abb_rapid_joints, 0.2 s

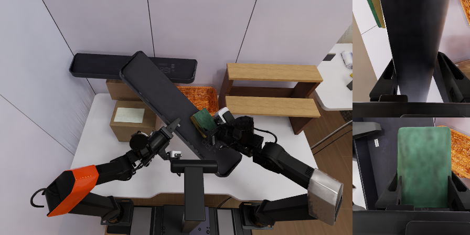R joints 51 82 -76 15 -7 5, 264 -57 291, 67 64 -38, 67 -74 -6, 51. L joints -55 79 -44 -39 17 119, 273 55 287, 80 -60 -1, 26 36 -90, 53. Camera -111 40 901, 55 2 -84, 2 -100 -1
T_ROB_R: MoveAbsJ [50.6,81.5,-76.3,15.5,-6.6,4.9], vmax, fine, tool0;
T_ROB_R: g_MoveTo 50.8;
T_ROB_L: MoveAbsJ [-54.6,79.4,-43.9,-38.8,17.4,118.5], vmax, fine, tool0;
T_ROB_L: g_MoveTo 52.7;

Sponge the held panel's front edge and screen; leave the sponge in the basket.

T_ROB_R: MoveAbsJ [47.7,79.0,-74.7,18.2,-4.2,5.4], vmax, fine, tool0;
T_ROB_R: g_MoveTo 10.1;
T_ROB_L: MoveAbsJ [-51.3,76.8,-46.6,-40.8,17.8,117.4], vmax, fine, tool0;
T_ROB_L: g_MoveTo 11.7;
